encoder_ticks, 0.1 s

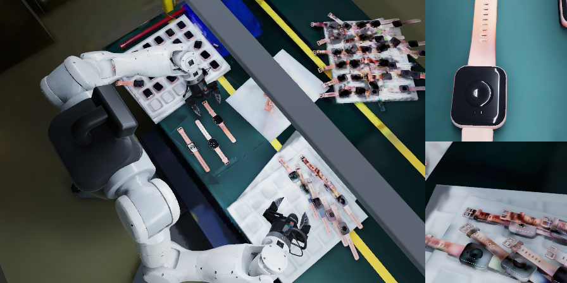R joints -108 -70 138 -113 -7 37 72, 357 -403 218, 76 31 -57, 37 -93 -1, 80. L joints 73 -52 -57 -88 11 17 -69, 371 111 49, 2 -57 -82, -100 -3 0, 80. Camera 90 -350 1278, 16 26 -95, 83 -56 -1
822,1247,3613,763,1971,2466,2870,80,2875,1455,1400,1046,2168,2240,1266,80

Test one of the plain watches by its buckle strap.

822,1247,3613,763,1971,2466,2870,80,2869,1459,1411,1052,2170,2235,1269,80
